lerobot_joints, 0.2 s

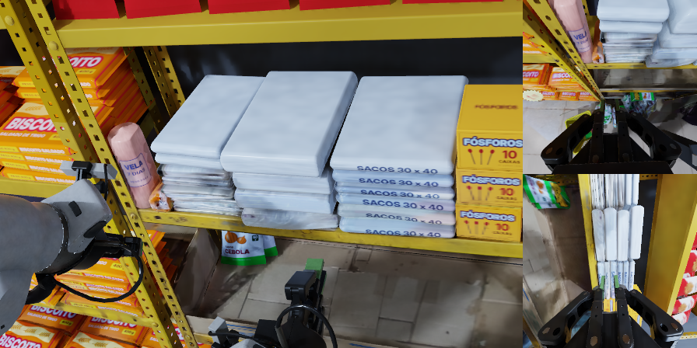R joints -8 -81 67 -164 -45 173 23, 347 11 351, 100 -1 0, 0 0 100, 21. L joints -32 -77 23 -161 39 123 -25, 357 304 378, 64 -4 -77, -5 -100 0, 23. Camera -250 -218 1056, 71 32 -62, 24 -95 -21
{"right_j1.pos": -7.7, "right_j2.pos": -81.1, "right_j3.pos": 67.4, "right_j4.pos": -164.3, "right_j5.pos": -44.5, "right_j6.pos": 172.6, "right_j7.pos": 22.5, "right_grip.pos": 23, "left_j1.pos": -32.4, "left_j2.pos": -76.5, "left_j3.pos": 23.1, "left_j4.pos": -161.3, "left_j5.pos": 39.2, "left_j6.pos": 122.6, "left_j7.pos": -24.5, "left_grip.pos": 26}

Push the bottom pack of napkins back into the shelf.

{"right_j1.pos": -7.7, "right_j2.pos": -81.1, "right_j3.pos": 67.4, "right_j4.pos": -164.3, "right_j5.pos": -44.5, "right_j6.pos": 172.6, "right_j7.pos": 22.5, "right_grip.pos": 68, "left_j1.pos": -32.4, "left_j2.pos": -76.5, "left_j3.pos": 23.1, "left_j4.pos": -161.3, "left_j5.pos": 39.2, "left_j6.pos": 122.6, "left_j7.pos": -24.5, "left_grip.pos": 71}
